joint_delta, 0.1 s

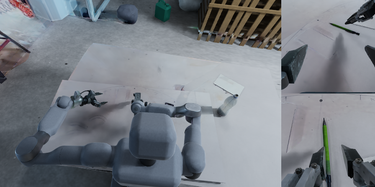R joints 11 78 -63 93 118 -7 76, 550 108 42, 64 9 -76, 14 -99 0, 29. L joints -31 3 78 -96 -67 0 49, 467 348 172, 52 -71 -48, -80 -60 1, 87. Camera -164 33 1245, 55 3 -84, 9 -100 2

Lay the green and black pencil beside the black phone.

R501513501483501499497501 L498497498520500489520501
